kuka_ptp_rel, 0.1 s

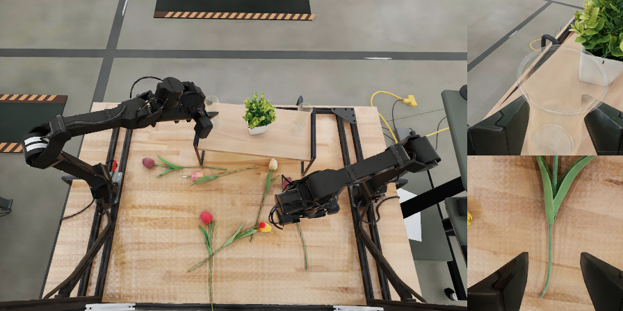R joints 18 89 62 -63 -9 94, -102 -216 96, -13 -4 -99, 22 -97 1, 39. L joints 29 81 61 -11 0 0, 210 80 247, 42 -76 -50, -88 -48 1, 40. Camera -310 14 1014, 42 -1 -91, 1 -100 1

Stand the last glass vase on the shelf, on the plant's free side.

R: PTP_REL {A1 0.67, A2 1.26, A3 -2.26, A4 3.58, A5 0.00, A6 0.29}
R: GRIP(24.6)
L: PTP_REL {A1 -0.01, A2 -0.82, A3 -0.14, A4 -0.72, A5 0.00, A6 -0.07}
L: GRIP(62.1)
